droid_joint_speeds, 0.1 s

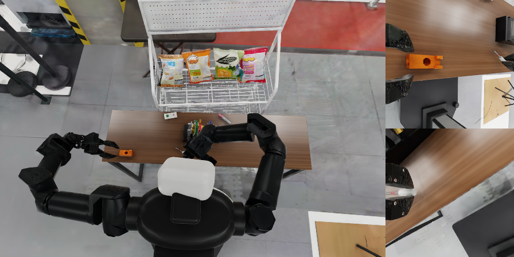R joints 92 -160 -67 -105 63 -39 38, 323 35 48, 11 23 -97, -85 53 3, 13. L joints -32 79 -67 -68 34 -32 -66, 310 420 73, -1 -65 -76, -100 1 1, 40. Camera 4 -26 1327, 35 2 -94, 5 -100 -1

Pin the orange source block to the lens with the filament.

[0.12, 0.43, -0.16, -0.37, -0.33, 0.49, 0.42, 1.00, 0.01, 0.01, 0.00, 0.01, 0.02, -0.03, 0.01, 0.52]
